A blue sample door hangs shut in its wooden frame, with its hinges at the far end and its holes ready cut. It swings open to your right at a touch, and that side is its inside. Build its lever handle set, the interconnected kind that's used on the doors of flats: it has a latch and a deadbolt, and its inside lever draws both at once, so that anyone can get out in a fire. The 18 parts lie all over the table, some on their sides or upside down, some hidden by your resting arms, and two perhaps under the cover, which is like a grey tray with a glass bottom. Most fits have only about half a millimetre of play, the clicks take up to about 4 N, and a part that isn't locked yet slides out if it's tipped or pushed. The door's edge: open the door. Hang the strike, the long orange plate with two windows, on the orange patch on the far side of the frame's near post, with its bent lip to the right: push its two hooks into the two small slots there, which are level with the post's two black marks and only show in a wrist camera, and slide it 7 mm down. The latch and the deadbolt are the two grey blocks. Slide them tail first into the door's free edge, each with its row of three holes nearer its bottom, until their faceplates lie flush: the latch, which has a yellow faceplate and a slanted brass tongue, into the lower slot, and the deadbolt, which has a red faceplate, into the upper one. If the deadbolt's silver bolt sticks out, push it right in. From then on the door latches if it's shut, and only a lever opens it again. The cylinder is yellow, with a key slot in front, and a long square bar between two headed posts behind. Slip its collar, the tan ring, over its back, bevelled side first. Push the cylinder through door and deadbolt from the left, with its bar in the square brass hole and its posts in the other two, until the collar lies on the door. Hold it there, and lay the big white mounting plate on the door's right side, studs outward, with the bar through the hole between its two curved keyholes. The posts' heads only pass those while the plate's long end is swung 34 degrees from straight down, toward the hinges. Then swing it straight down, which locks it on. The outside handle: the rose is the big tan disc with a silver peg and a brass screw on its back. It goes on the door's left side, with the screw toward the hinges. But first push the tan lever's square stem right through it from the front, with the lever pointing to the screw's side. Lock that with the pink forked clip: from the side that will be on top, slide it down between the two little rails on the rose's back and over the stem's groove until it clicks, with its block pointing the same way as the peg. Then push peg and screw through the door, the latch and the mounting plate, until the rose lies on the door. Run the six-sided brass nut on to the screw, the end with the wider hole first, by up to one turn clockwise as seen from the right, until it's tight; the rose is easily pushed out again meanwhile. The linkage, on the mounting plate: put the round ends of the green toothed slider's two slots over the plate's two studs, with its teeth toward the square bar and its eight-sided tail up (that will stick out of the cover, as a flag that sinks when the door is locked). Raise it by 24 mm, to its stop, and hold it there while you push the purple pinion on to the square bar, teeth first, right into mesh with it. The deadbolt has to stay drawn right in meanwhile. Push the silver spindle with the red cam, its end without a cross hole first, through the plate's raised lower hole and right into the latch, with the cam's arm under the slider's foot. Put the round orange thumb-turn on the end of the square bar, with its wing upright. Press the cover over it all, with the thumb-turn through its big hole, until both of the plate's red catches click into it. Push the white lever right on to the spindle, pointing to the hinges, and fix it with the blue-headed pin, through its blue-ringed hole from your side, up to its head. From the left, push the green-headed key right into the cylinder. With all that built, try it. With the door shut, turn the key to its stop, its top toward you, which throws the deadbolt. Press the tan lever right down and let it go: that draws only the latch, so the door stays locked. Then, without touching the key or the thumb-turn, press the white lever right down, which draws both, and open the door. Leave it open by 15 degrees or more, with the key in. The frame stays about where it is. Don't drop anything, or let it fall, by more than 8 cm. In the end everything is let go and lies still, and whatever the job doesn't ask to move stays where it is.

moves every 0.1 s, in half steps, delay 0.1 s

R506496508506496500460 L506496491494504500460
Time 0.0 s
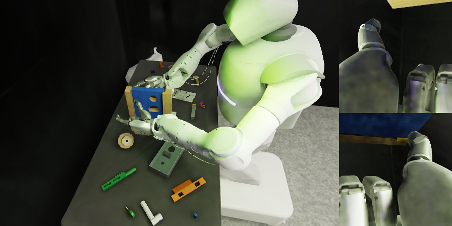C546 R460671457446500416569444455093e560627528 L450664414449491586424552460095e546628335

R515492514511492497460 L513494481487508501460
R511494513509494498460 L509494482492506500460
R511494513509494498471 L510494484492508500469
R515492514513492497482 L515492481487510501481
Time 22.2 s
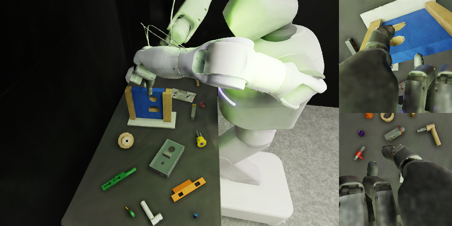C546 R495637496498549587586457527020e559543502 L471644427477597490465501594056e534566355

L501506521505504497500
L499506520505502497500
L500506516505502497500
L500504516
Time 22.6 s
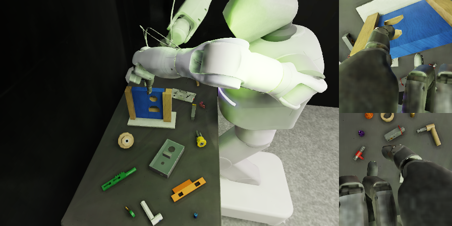C546 R495637496498549587586457527020e559543502 L470646431479598494467499595056e533568358

L500504515504502499500
L501504511
L500504508502502499500
L499502510
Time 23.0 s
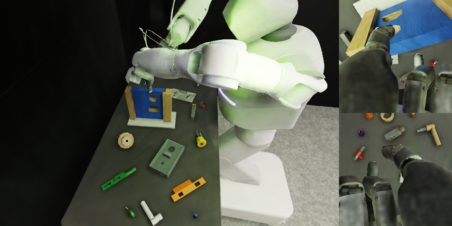C546 R495637496498549587586457527020e559543502 L470646433479598497469497595056e532569359

L499502510502502499500
L499502510
L500504508502500499500
L500502508504500499500
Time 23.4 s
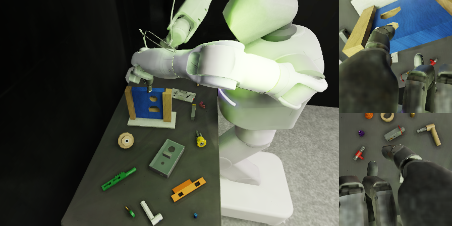C546 R495637496498549587586457527020e559543502 L470647435480598498470496595056e532570360

L500502508
L500502508502502499500e499498510
L500502508
L500502506
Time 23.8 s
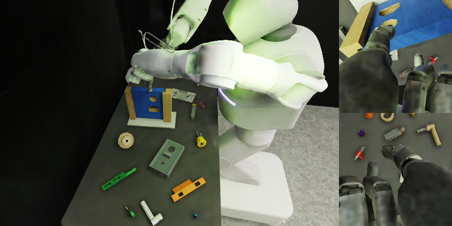C546 R495637496498549587586457527020e559543502 L470647437481598500470494595056e531571361

L500502506502500499500
L500502508
L500502508502502499500
L500502508
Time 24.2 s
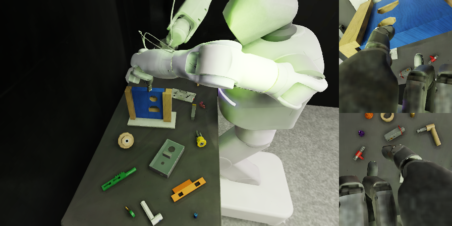C546 R495637496498549587586457527020e559543502 L470648438481598502471493595056e531571362

L500502506
L499500502
hold
hold
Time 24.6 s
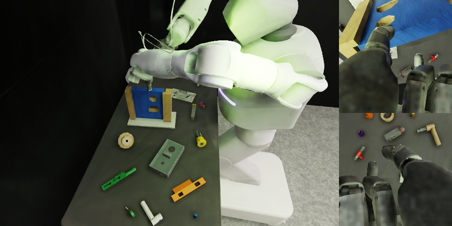C546 R495637496498549587586457527020e559543502 L470648439482598502471493595056e530572363

hold
L501512502
L501524502
L502528501
L500528500502500501500
L499528502
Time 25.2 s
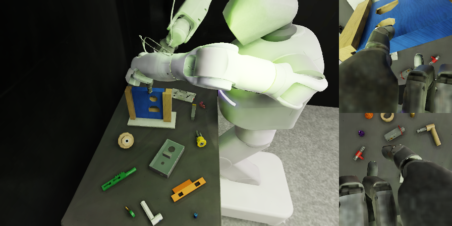C546 R495637496498549587586457527020e559543502 L470652439482598503471492595056e530574363

L499528502
L500516500500500500482
L500504500500500500482
L500500500500500500492
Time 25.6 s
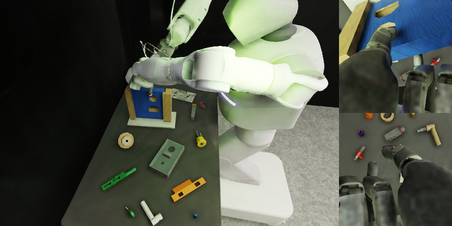C546 R495637496498549587586457527020e559543502 L470656440482598503471492595048e529576364

hold
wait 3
L500500506500494500500
L501500511500488500500
L504498518500482500500
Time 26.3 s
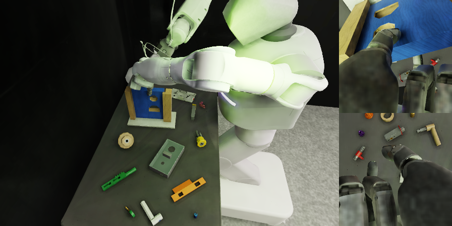C546 R495637496498549587586457527020e559543502 L470657440482598503469492595039e529576364

L505498522500478500500
L504500524500478500500
L502500523500478500500
L500498523500478500500
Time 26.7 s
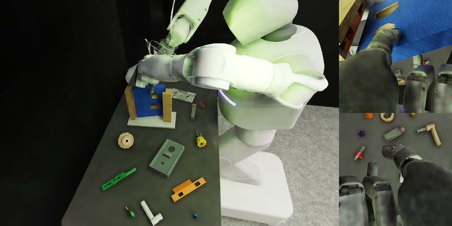C546 R495637496498549587586457527020e559543502 L471657444482598500455492589039e529575365

L498498522500478500500
L498500522500478500500
L498500522500478500500
L496500522501478498500
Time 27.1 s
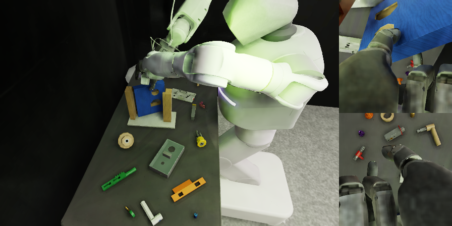C546 R495637496498549587586457527020e559543502 L470656449482598497439492579039e529575369

L494500523501478498500
L492500521500478500500
L493500519500478500500
L496500514500486500500
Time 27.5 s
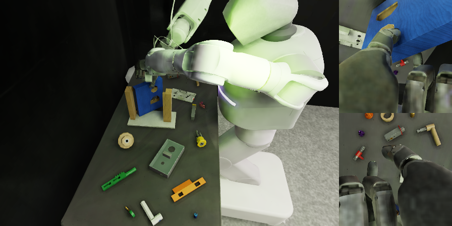C546 R495637496498549587586457527020e559543502 L469656454484598494427492568039e528576373

L495500511500488500500
L493500513500486500500e494520507
L493500513500486500500e495522505
L494502509500486500500
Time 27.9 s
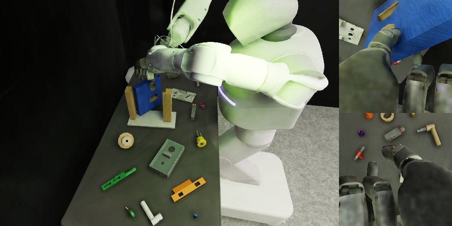C546 R495637496498549587586457527020e559543502 L467656456484598492420492560039e528578375

L496502509500488500500
L496500509500490500500
L496500509500492500500
L496500507500492500500
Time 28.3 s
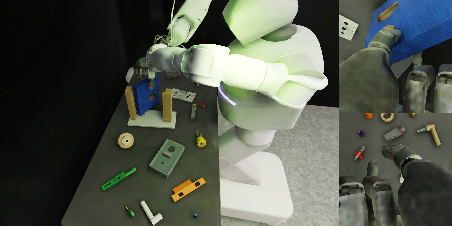C546 R495637496498549587586457527020e559543502 L466656458485598491416492553039e528580377

L496500507500492500500e495520503
L497500505500492500500e496522501
L495502503500492500500
L495500505500492500500
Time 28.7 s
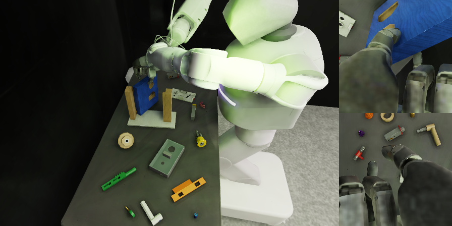C546 R495637496498549587586457527020e559543502 L465656459485598490412492548039e527583378

L495500505498494499500
L495500505500494500500
L497500505500492500500
L497500505501492498500e499518504
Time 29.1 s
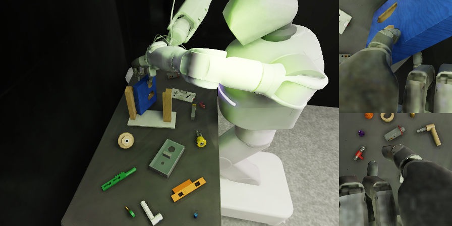C546 R495637496498549587586457527020e559543502 L464656460486598489410492543039e527585380

L496500507501494498500e497520503
L495502505500492500500
L495500505499492502500
hold
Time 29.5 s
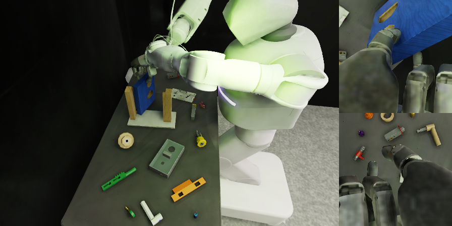C546 R495637496498549587586457527020e559543502 L463656461487598489408492538039e527587381

hold
hold
hold
L500500500500500500517
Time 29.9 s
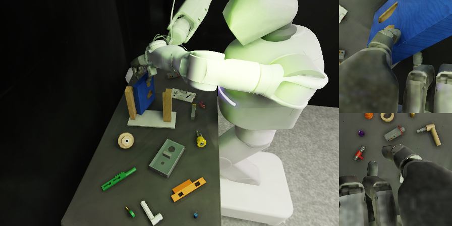C546 R495637496498549587586457527020e559543502 L463656461487598488407492537039e527587382

L500500500500500500517
L500500500500500500510
hold
hold
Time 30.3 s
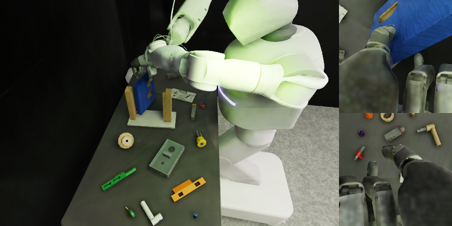C546 R495637496498549587586457527020e559543502 L463656461487598488407492537054e527587382

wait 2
L500488500
L500476500
L500472500
L500470500
